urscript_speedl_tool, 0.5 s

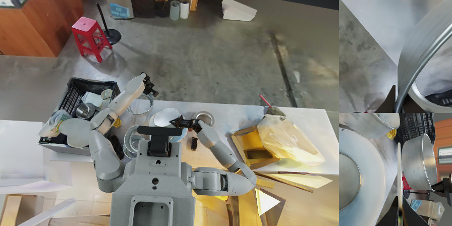R 22 1195 572, -85 42 31, -30 -88 37, 3. L -158 1219 843, 4 99 10, -64 10 -76, 4. Camera 1467, 1 88 48, 100 -1 0

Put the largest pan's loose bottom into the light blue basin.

speedl(in_tool([-0.030, -0.070, 0.020, 0.27, 0.27, -0.06]), a=5) # right
rq_move(255) # right
speedl(in_tool([0.015, 0.061, 0.127, -0.20, 0.08, 0.25]), a=5) # left
rq_move(255) # left
